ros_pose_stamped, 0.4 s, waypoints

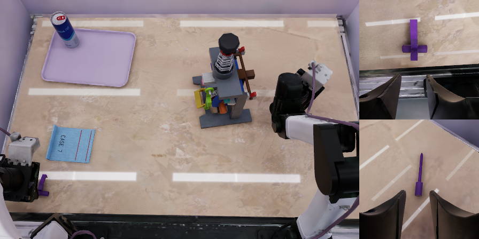R 452 -376 53, 66 -68 -32, -72 -70 -1, 36. L 114 417 78, 20 2 -98, -9 -100 -3, 36. Camera 1 -10 907, 37 3 -93, 2 -100 -2
right_pose: {position: {x: 0.4518, y: -0.3764, z: 0.0528}, orientation: {x: 0.747, y: -0.318, z: 0.540, w: 0.223}}
right_gripper: {position: 0.0361}
left_pose: {position: {x: 0.1141, y: 0.4172, z: 0.0779}, orientation: {x: -0.994, y: 0.045, z: -0.099, w: 0.013}}
left_gripper: {position: 0.0361}

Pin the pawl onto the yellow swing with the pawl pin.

right_pose: {position: {x: 0.4517, y: -0.3760, z: 0.0535}, orientation: {x: 0.750, y: -0.318, z: 0.538, w: 0.218}}
right_gripper: {position: 0.0356}
left_pose: {position: {x: 0.1180, y: 0.4146, z: 0.0740}, orientation: {x: -0.994, y: 0.042, z: -0.103, w: -0.005}}
left_gripper: {position: 0.0364}
